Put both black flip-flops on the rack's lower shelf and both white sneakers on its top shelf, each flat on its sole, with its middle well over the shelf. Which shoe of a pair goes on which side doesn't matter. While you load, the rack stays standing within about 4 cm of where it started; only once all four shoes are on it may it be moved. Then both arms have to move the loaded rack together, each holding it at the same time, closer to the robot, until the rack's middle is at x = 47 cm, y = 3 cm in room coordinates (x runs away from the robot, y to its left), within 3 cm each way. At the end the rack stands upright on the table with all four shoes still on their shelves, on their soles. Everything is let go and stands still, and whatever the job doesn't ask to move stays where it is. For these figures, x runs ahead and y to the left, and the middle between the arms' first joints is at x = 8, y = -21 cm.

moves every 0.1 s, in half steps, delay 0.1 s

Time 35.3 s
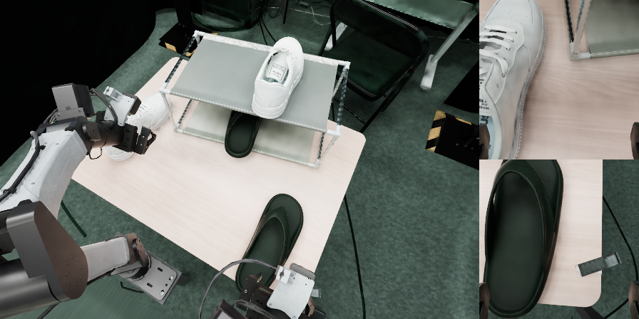C562 R520639255528577558590500457098 L432643352527578556589502454097

R456534497519510495500 L440478500494516500500
R473528499517510494500 L456480499496514499500
R473526500519512495500 L462486495495516497500
R469522501520510499500 L463492491495516497500
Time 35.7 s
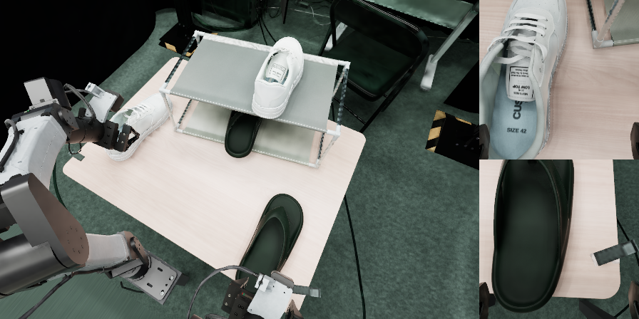C562 R513646253531574560590498456098 L421642353527581553588502453097

R463526499519506495500 L451494494495514497500
R467522500517506496500 L456492497495512497500
R474512502518506498500 L472494495497512497500
R479506505516506498500 L484496494497512497500
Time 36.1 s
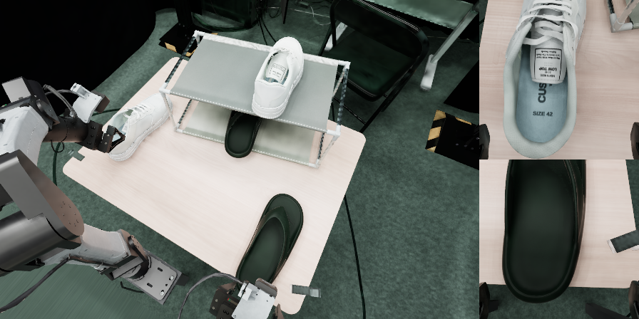C562 R507652251533571562589497455098 L411644352526583550588501452097

R480498509516504500500 L492498492499510496500
R483496508514502499500 L495496495499510494500
R487494507514500497500 L495492497500508494500
R489494507513500495500 L496490499500506494500
